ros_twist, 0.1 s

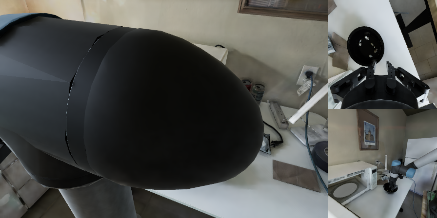R 406 99 129, 11 -7 -99, -86 50 -13, 34. Camera -129 -6 728, 75 28 -60, 35 -94 1

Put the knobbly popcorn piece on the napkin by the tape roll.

twist: {linear: {x: 0.021, y: -0.043, z: -0.024}, angular: {x: -0.04, y: 0.10, z: 0.49}}
gripper: {position: 0.034}
